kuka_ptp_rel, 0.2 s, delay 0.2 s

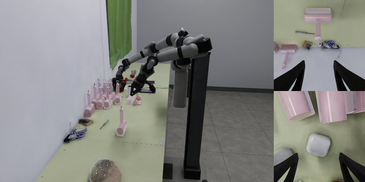R joints -59 39 -70 -58 16 12 -61, 510 -268 66, -2 26 -97, 97 -21 -7, 71. L joints -83 114 -84 -131 -86 -42 -8, 278 360 283, 50 1 -87, -1 100 0, 49. Camera 28 1791 825, 14 -93 -34, -99 -15 0

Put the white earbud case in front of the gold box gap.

R: PTP_REL {A1 1.75, A2 -0.07, A3 1.64, A4 1.37, A5 -0.04, A6 -3.29, A7 -0.43}
R: GRIP(71.9)
L: GRIP(50.1)
